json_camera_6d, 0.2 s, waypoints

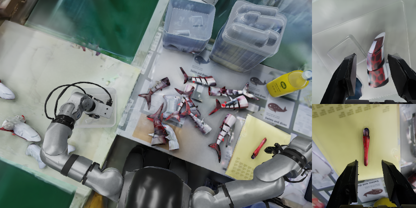R 444 192 727, -2 20 98, -76 -63 11, 34. L -245 31 832, 15 23 96, -31 93 -18, 45. Camera 858, 2 -20 -98
{"right": {"position": [0.444, 0.192, 0.727], "rotation": [-0.644, 0.747, -0.167, -0.765, -0.635, 0.109], "gripper": 0.034}, "left": {"position": [-0.245, 0.031, 0.832], "rotation": [0.937, 0.274, -0.214, -0.314, 0.932, -0.179], "gripper": 0.045}}

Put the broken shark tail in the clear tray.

{"right": {"position": [0.444, 0.192, 0.727], "rotation": [-0.644, 0.746, -0.166, -0.764, -0.636, 0.108], "gripper": 0.034}, "left": {"position": [-0.249, 0.031, 0.817], "rotation": [0.939, 0.271, -0.211, -0.314, 0.927, -0.204], "gripper": 0.046}}
